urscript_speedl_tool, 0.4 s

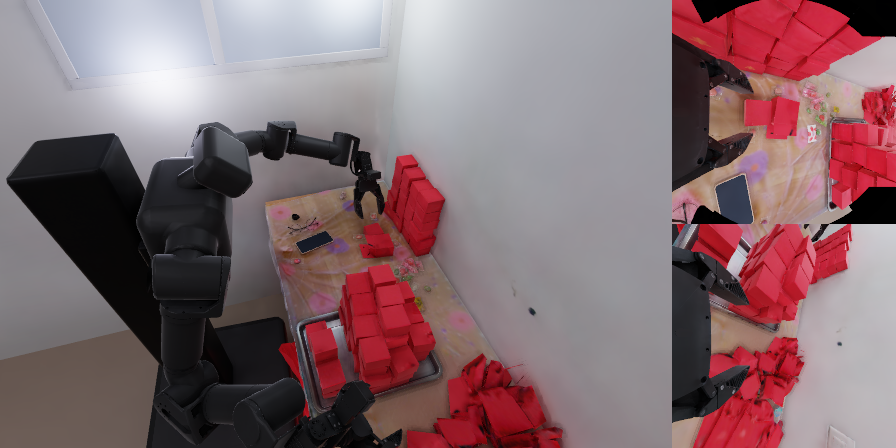R 119 852 260, 68 58 44, 55 -1 -84, 108. L 144 962 1026, 18 84 -51, -94 0 -33, 78. Camera 1056, 0 70 71, 100 0 0

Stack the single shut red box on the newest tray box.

speedl(in_tool([0.000, 0.000, 0.000, 0.00, 0.00, 0.00]), a=5) # right
rq_move(0) # right
speedl(in_tool([0.001, 0.000, 0.044, 0.01, 0.00, -0.01]), a=5) # left
rq_move(47) # left
